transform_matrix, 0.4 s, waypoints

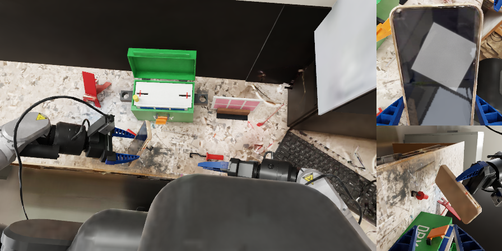R 205 -26 175, 8 91 -40, 4 40 91, 39. L 247 203 132, 4 -84 -54, -85 -31 43, 75. Camera 125 17 914, 26 2 -97, 8 -100 0
right matrix: -0.996 0.040 0.082 0.205 0.092 0.402 0.911 -0.026 0.003 0.915 -0.404 0.175; gripper: 0.039
left matrix: 0.528 -0.848 0.038 0.247 -0.439 -0.310 -0.843 0.203 0.727 0.429 -0.536 0.132; gripper: 0.075

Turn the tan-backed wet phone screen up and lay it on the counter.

right matrix: -0.936 -0.348 0.042 0.207 -0.191 0.606 0.772 -0.027 -0.295 0.715 -0.634 0.145
left matrix: 0.682 -0.727 -0.084 0.246 -0.579 -0.466 -0.670 0.255 0.448 0.505 -0.738 0.110; gripper: 0.051
